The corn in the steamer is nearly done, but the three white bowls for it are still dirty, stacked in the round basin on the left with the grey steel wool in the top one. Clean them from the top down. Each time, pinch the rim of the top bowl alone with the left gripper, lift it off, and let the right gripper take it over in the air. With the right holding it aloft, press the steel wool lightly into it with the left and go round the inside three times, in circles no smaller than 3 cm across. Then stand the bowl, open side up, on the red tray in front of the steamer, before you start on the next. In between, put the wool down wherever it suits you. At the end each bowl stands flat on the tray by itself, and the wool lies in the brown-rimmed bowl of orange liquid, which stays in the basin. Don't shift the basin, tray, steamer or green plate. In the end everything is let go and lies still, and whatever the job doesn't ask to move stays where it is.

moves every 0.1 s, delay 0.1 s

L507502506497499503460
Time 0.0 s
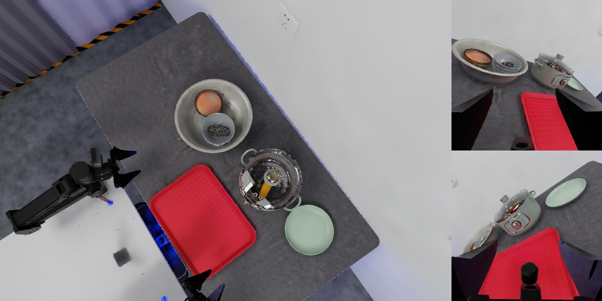C577 R482779202565524572547562437088 L409776305595512530532460414088

L514503512495498507460
L528503523491497512460
L538502532488496516468
L544504538486495519481
L546506541486494520494
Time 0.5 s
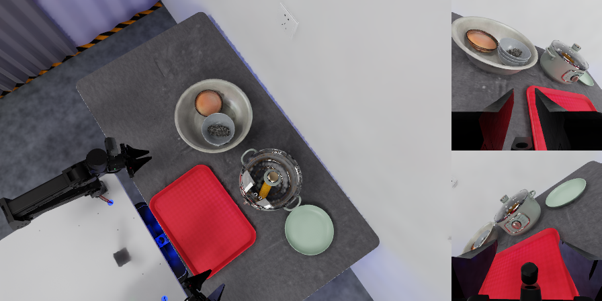C577 R482779202565524572547562437088 L421779313589537528544455422026

L546510541485494521500
L544514540484494522500
L543516539483494523500
L541518538483493524500
L540520537483494525500
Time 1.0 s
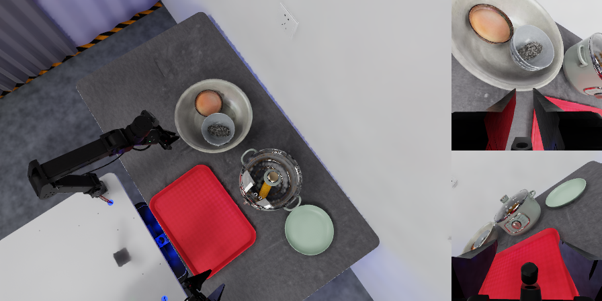C577 R482779202565524572547562437088 L445783333567571521565456438023

L538522536482494525500
L530523530484495523500
L523523524486495521500
L513519516489496516500
L505518509492497513500
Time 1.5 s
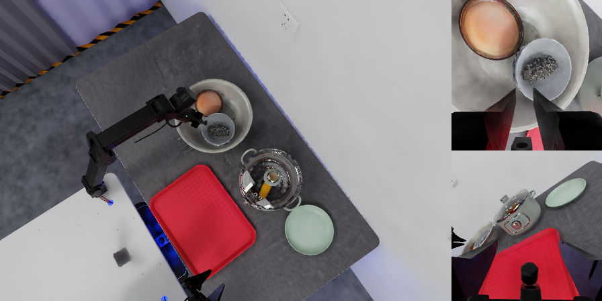C577 R482779202565524572547562437088 L465790348541591506581467452023

L498513504495498508500
L495510501497499505500
L497507501499500503500
L498507502
L498508502
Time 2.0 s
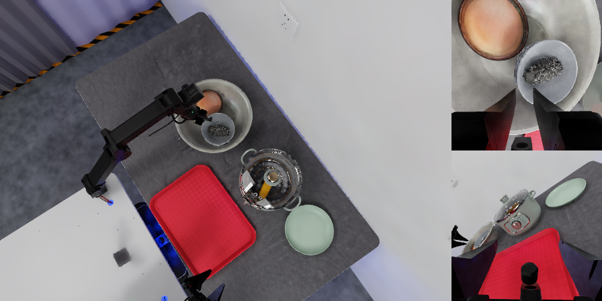C577 R482779202565524572547562437088 L466791350534594502584470455023

L498508502
L498506501
L499503501
L500502501
hold
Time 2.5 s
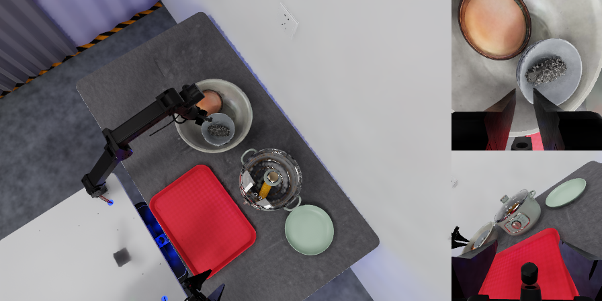C577 R482779202565524572547562437088 L466793350532595501585472455023

hold
hold
hold
L500505500499498500500
L499510500497496500500
L501515501496494499500
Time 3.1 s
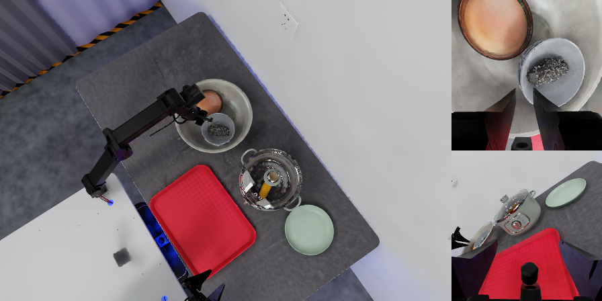C577 R482779202565524572547562437088 L465794350531595501585472456023

L504515501496494497500
L506513500497495497500
L507511500498496497500
L506506500499497497500
L506503499499498498500
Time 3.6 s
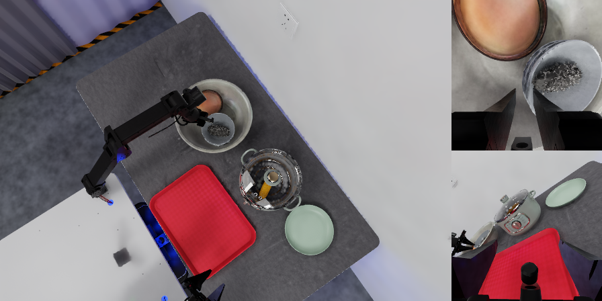C577 R482779202565524572547562437088 L465804350531595498589471464023

L505499499500499498477
L504498499500500498477
L502499498500500499491
hold
hold
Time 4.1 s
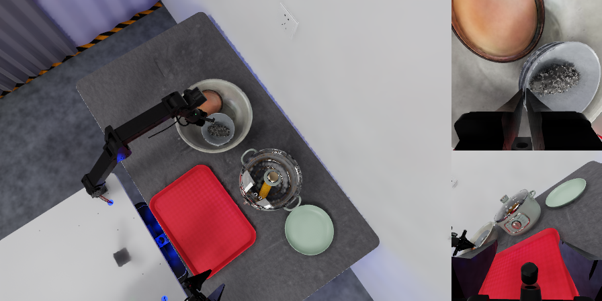C577 R482779202565524572547562437088 L467805350533594498588469465004

hold
hold
hold
hold
hold
R498498509497496500460 L500492499
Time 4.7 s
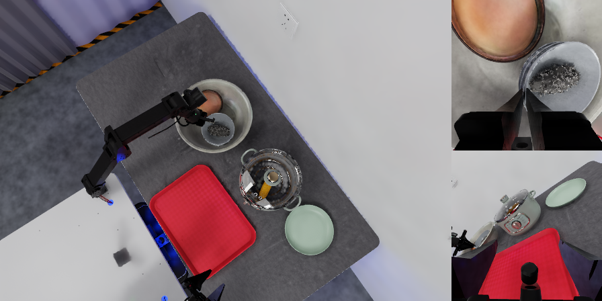C577 R482779202565524572547562437088 L467805350533594498588469465004

R497497518493493501460 L501484499500500499498
R494491535487486500460 L502469497501502496498
R492487548483481499468 L504456495502505492498
R490487557480478499481 L502446485504513489498
R489489559479477500494 L498439474506521486498
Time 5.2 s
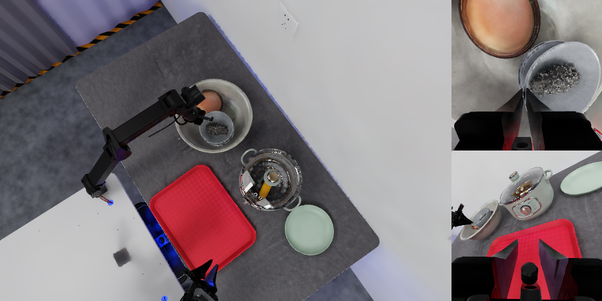C577 R479777218548540578559551438025 L465796350532595500588471462004

R487492560478477501500 L492448457504528488498
R485495559477476501500 L488463447501532491498
R484498559477476501500 L485479441499533496498
R483499559477476502500 L482487439499533498498
R482503558478477502500 L482494439499532497498
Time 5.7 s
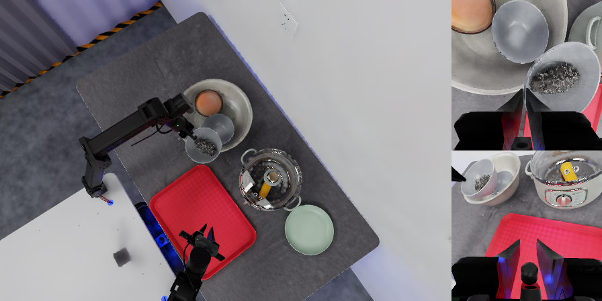C577 R474772249517568571580532450022 L456779329536593490562468428004

R481505556478477502500 L482498439498532496498
R483507548480480502500 L487501448498528495498
R484509539483484502500 L491503455498524494498
R488510525487489502500 L496501468497517493498
R491509516490492502500 L500498476497513492498
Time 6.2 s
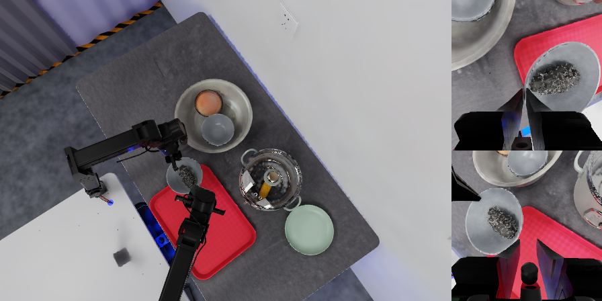C577 R467772275497585552593522470022 L445783306525594477528470409004

R495507506493496502500 L505495486497507493498
R496506500496498501500 L507492491496504494498
R497506498 L507492493496502494498
R499505499 L507492493496501494498
R499504500 L507492494495501495498
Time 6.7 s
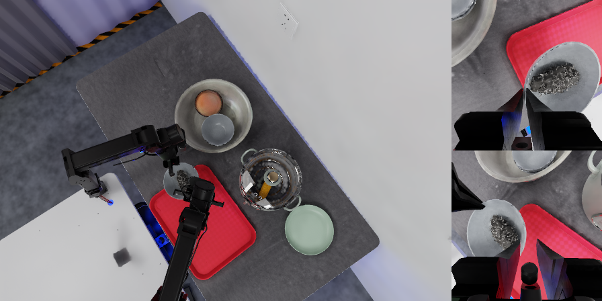C577 R466773278493588546594521473022 L444784303525594476520470407004

R499503500 L506491494495501495498
R499503500 L505493495496501496498
R500503500 L502496497
R499502500 L502497498
L501498499
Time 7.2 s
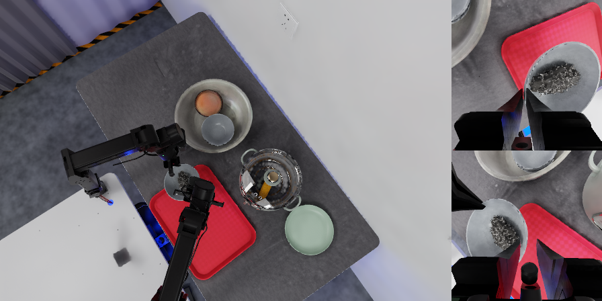C577 R466774278493589546594521473022 L446783302528592472519466408004

hold
hold
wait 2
R500506502
R499512505500500501500
R498516508
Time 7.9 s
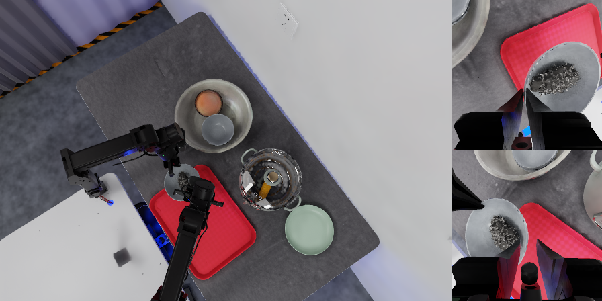C577 R466775279493589545594521473022 L446782302529591472518466408004

R498516509
R499513508
R500510506
R501505503501500500477
R501503501501501500477
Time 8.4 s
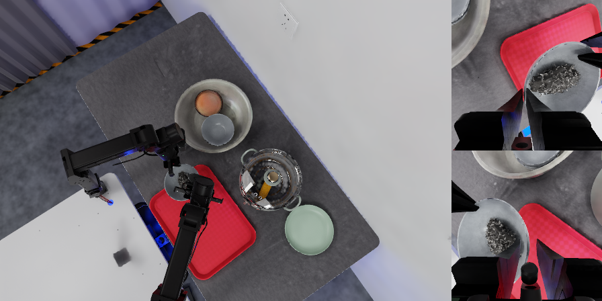C577 R465781281492589545594522474022 L446782302529591472518466408004

R501501501501501500491
hold
hold
hold
hold
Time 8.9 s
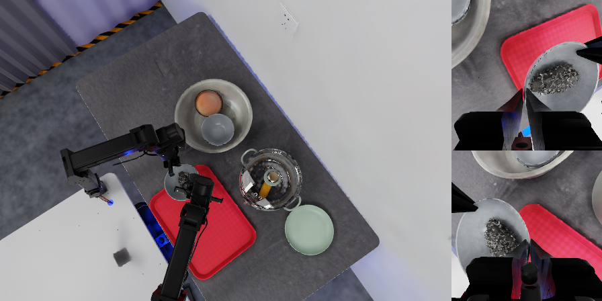C577 R465782282492588546594522474004 L446782302529591472518466408004

hold
hold
hold
L500500500500500500519
L500500500500500500519
L500501501501500501513
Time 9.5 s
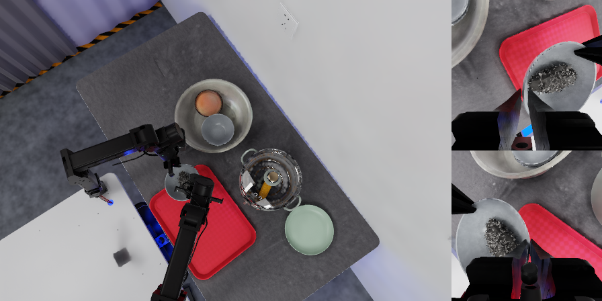C577 R465782281493589545594521473004 L446781301531590470517464408014

R497497503 L498505505503499502500
R496497503 L498505505503499503500
R496497503 L498504504502499502500
R497498502 L499503502
R498498502 L497496502499494503500
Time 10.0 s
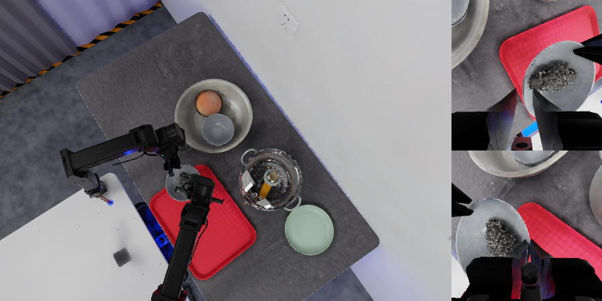C577 R465782281493589545594522473004 L446782301530591471518465408022

L496490502497487504500
L496486501493474508500
L496485499490464511500
L497487497488456513537
L497491494487453514537
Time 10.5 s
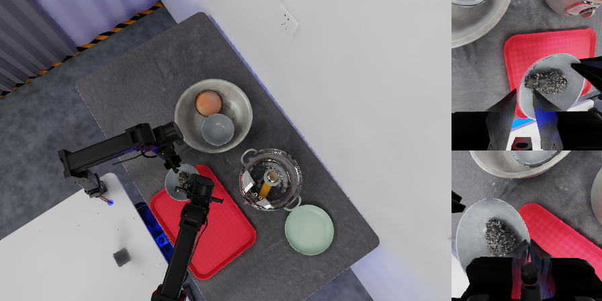C577 R465782282492589546594522473004 L445777302530592473545462419022

L498494493487452515522
L499495493487451515500
L499499493487451515500
L499504493487451515500
L499508492489454514500
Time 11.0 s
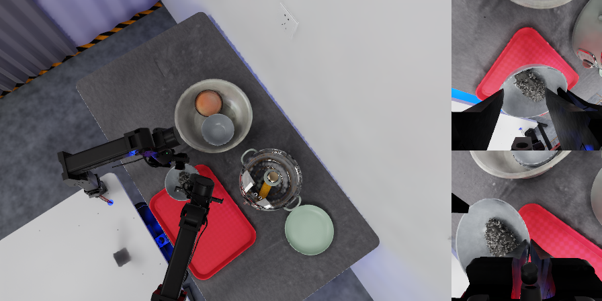C577 R465782282492589546594522473004 L445774297528593476594469488058

L500510492490458513500
L501508495493468510500
L500507498495477507500
L499505500498487504500
L499503501500494502500
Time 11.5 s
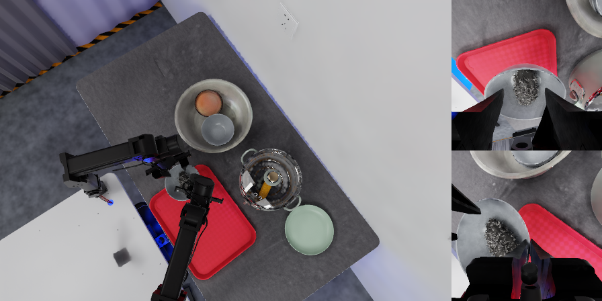C577 R465782282492589546594522473004 L446778294525594476591486539058

hold
L498500501
L498500501
L498500502
L498501501
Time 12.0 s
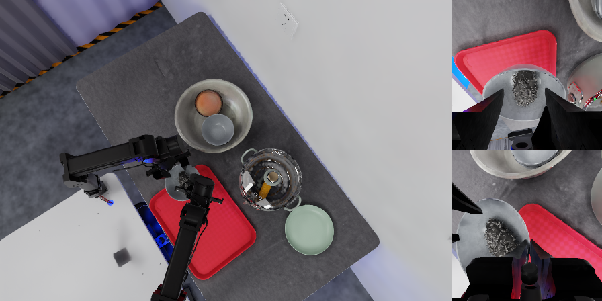C577 R465782282492589546594522473004 L446778294525594477590487542058

hold
hold
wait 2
L503504497
L506509493
L511516490
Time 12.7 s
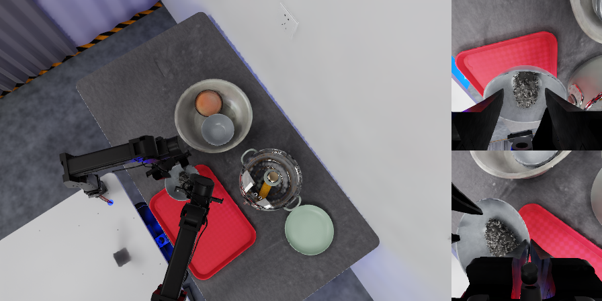C577 R465782282492589546594522473004 L446779293524594477590487542058

L513521489
L513522490499500499500
L512520491
L509515494
L507511495
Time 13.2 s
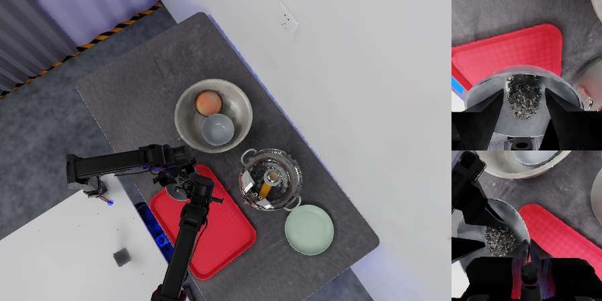C577 R465782282492589546594522473004 L450788288524594477590487542058

L504506498500500500460
L502504499500500500460
L501503500500500500460
L501502500500500500468
L501501500500500500468
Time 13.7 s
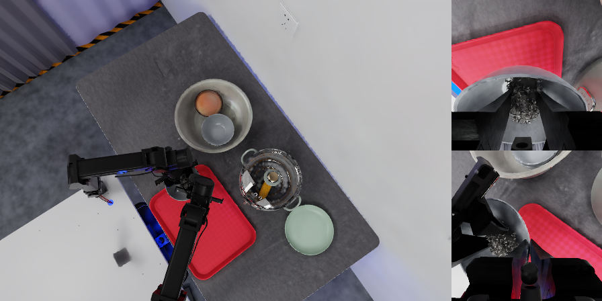C577 R465782282492589546594522473004 L451790287525594477590487542034

L501500500500500500468
L502497503503500498490
L504493506505499497490
L505488511509499495490
L506485513512499493490
L505486512511499494490
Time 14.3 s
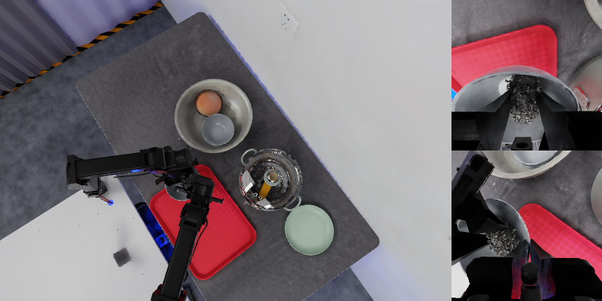C577 R465782282492589546594522473004 L452788289528595484589481541034

L505490510508500495490
L503495507505500497490
L502496504503500498490
L501498502
L501498502
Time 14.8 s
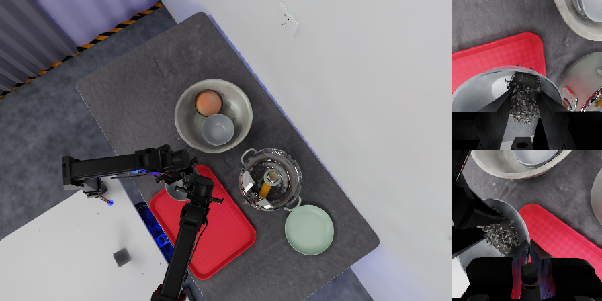C577 R465782282492588546594522473004 L454785292533594492588473540034

L501498502
L501498502
L501498502
L500499501
hold
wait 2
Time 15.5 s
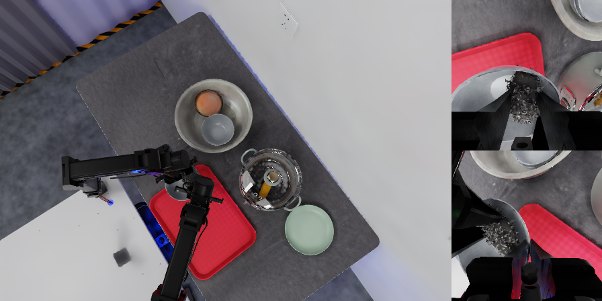C577 R465782282492588546594522473004 L454785292534594493587472539034

L489505503502499510490
L477510506504497519490
L472514496497498522490
L470516488489499522490
R502500499 L481515477479501513490
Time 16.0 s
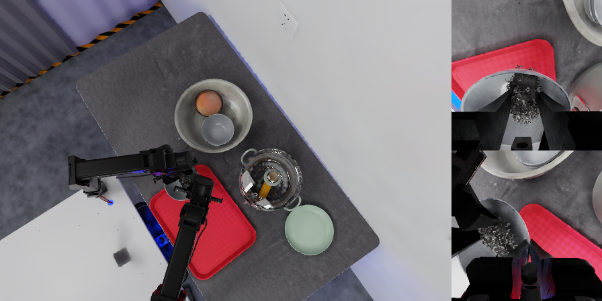C577 R464782282492588546594523474004 L449787291518598491591487540034

R502500499 L492513471473502503490
R503500500 L507500473475502491490
R502499501 L518488478480501483490
R501498503 L526486490492500479490
R498499502 L529490500501499478490
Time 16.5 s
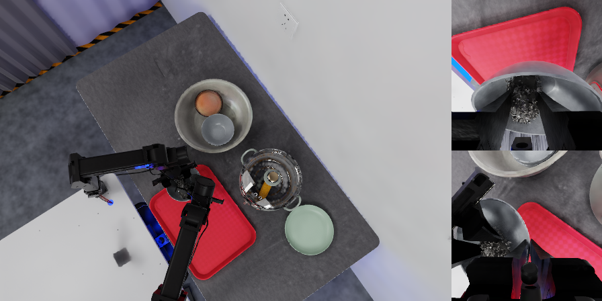C577 R466782281492589545594522472004 L450789283523590463591493540034

R498499501 L522500514512497485490
R498500501 L516507522520495492490
R498500500 L499503524523495505490
R497500500 L485496524522494514490
R496501498 L472497515514495521490
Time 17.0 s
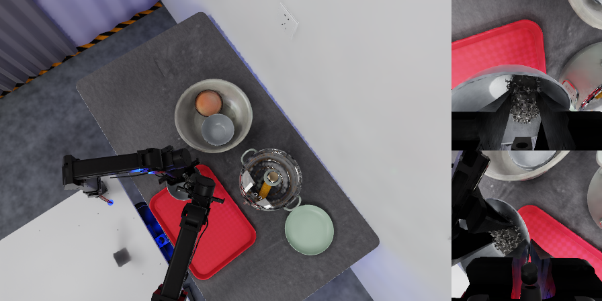C577 R466782282494588546594521472004 L456788289538591483587471539034

R499502497 L464501505505496525490
R502502496 L469510490491498522490
R504502496 L474516480482500518490
R505501498 L489512473475501506490
R504499500 L502504470473502496490
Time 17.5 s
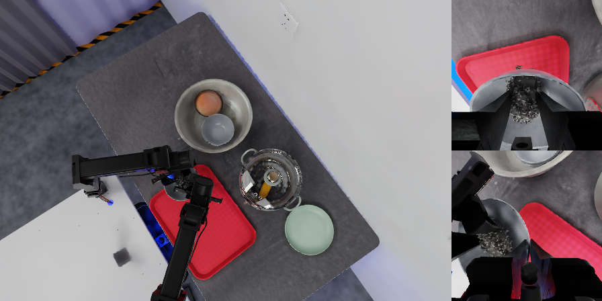C577 R464782281491589545594523474004 L446789288512597481591497540034

R503498501 L516493477479501485490
R500497503 L525485484486501478490
R498497503 L528488498499499478490
R497498503 L527495510509498481490
R497499503 L515503520518496491490
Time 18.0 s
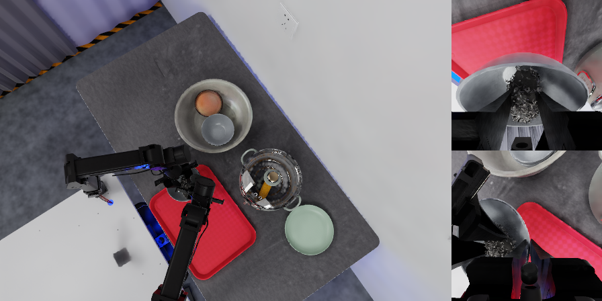C577 R466782281493589545594522472004 L453788283531588463590485540034

R498499502 L505506526523494500490
R498499501 L488501522521494511490
R498500499 L476494520518494519490
R498502498 L468499508507496524490
R500504496 L465507497497497525490
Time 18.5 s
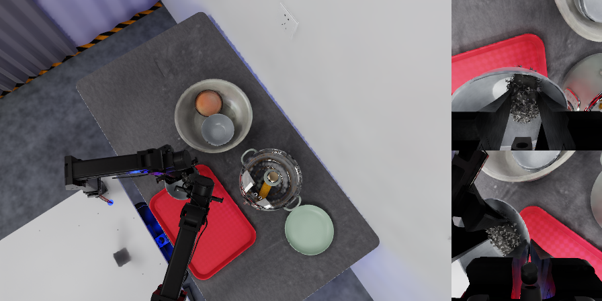C577 R465781283492588548594523474004 L453786292528596493589477539034

R503503496 L473516483485499519490
R504503497 L482519474476501511490
R504502499 L499507472474501498490
R503500501 L510495473476502489490
R502498503 L521488484485501482490
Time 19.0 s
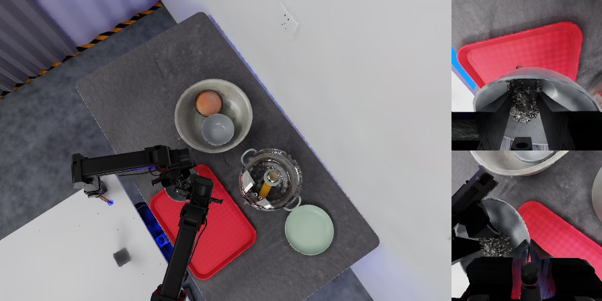C577 R464782281492589544594522473004 L446790285513595471592500540034

R499498504 L528485491493500477490
R497499503 L527494506506498481490
R497499502 L523502517515497486490
R498499501 L508503523521496498490
R497500500 L495501525524494507490
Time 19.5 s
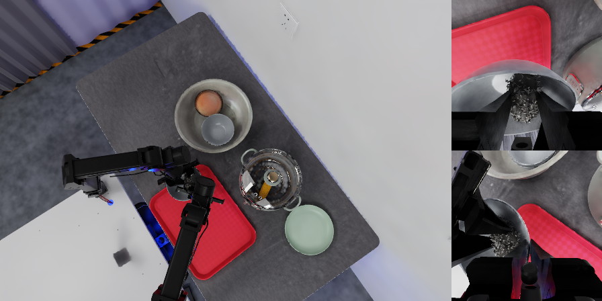C577 R466782281493589546594521472004 L456788287538589475588474540034

R497500500 L480498519519495516490
R498501498 L469498513512495523490
R500502497 L467505499499497524490
R503502496 L468512488489498522490
R504502497 L480515477479500513490
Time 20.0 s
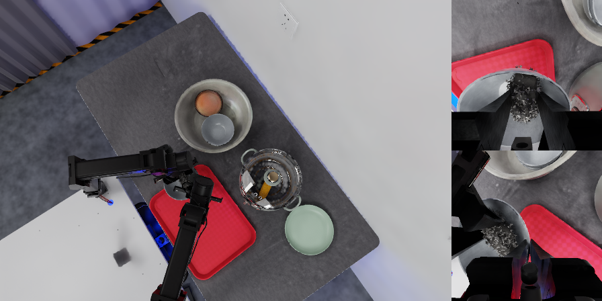C577 R464782282491588547594524474004 L449787291518598491591487539034

R504501499 L492513471473501504490
R504500501 L507497473475502492490
R502499501 L517481477479502483490
R500498503 L514481484487501486490
R497499503 L507489489493501494490
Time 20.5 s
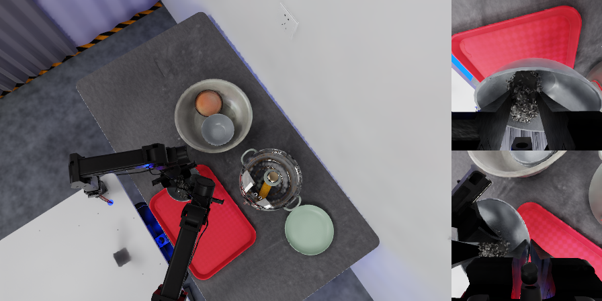C577 R466782281493589545594522472004 L448788283520591463591496540033

R497499502 L501498493496501500490
R498499501 L499500493496501501490
R498500500 L499499493497501500490
R498500501 L499499493497501500490
L499499495497500501490
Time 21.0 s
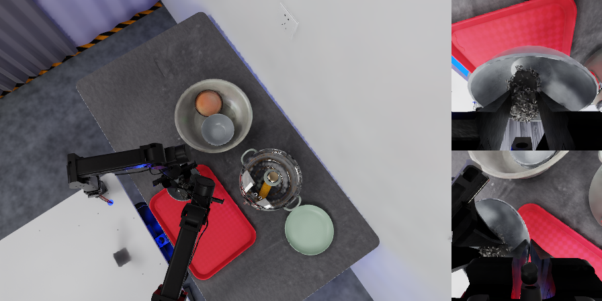C577 R466782281493589546594522473004 L450786282525588460591492540033

L499499496
L500499496
L500499497
L500499498
L500499498
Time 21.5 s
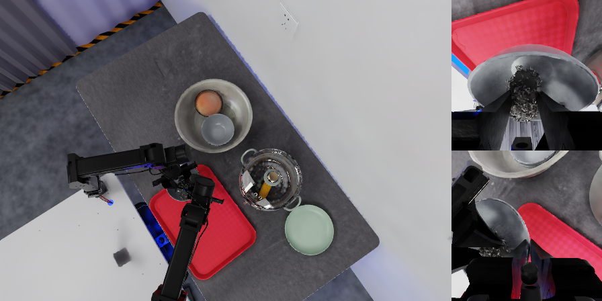C577 R465782281493589545594522473004 L450786281525587459591493540033

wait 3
R498507498500500501496 L498493506503500500490
R496514496 L497486514506499500490
R489526486499500503496 L499477534513495501490
R484533476498500505496 L500473554519490502490
R479535470498501506496 L510483568518483503490
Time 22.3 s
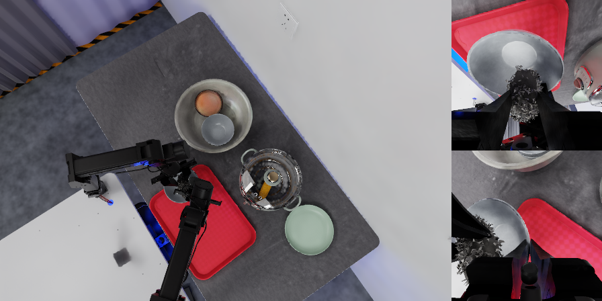C577 R463787280490588546593525474004 L451779283526588461591491541033

R477534468499501507496 L521494570514479502490
R479528472499501506496 L530511569510475502490
R482523476499501505496 L534519566508473501490
R490517483499501503496 L536525564507472500490
R493513486 L535528564507472499490
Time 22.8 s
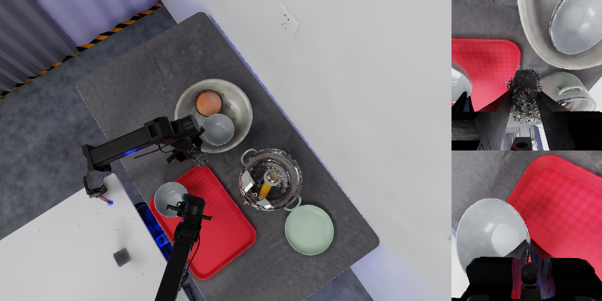C577 R451803266480587545590535473004 L465778314535593485571484568033

R498507492 L532534563506472499490
R501504494 L530538562506472500490
R502502495 L522539555506474502490
R502503494 L515539548505476503490
R502503493 L507529536504482503490
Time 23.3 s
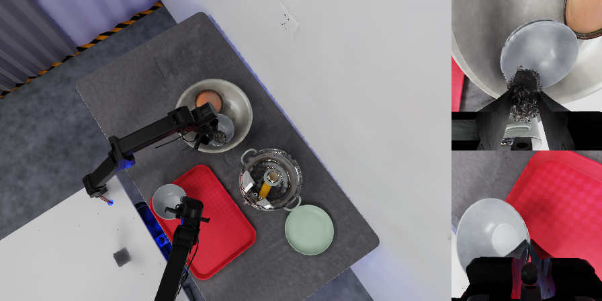C577 R449805265479586546590536474004 L480795336537593501540483590033

R502503493 L502521528504486503490
R502503494 L498510520505491503490
R502502496 L496505515505495502490
R502501498 L495503512505497502490
L496501512505497502490
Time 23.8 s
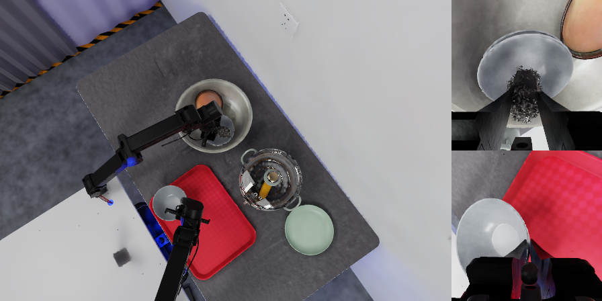C577 R449805263479587544589536473004 L483803342535593505529484594033

L496498513505497501490
L495499512505497502490
L496502509503498502490
L498500505
L499502502
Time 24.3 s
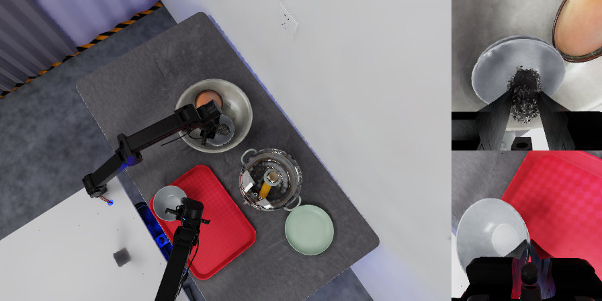C577 R450805263479587544589535472004 L482802344535593510527480594033

L499503501
L499502501
hold
hold
hold
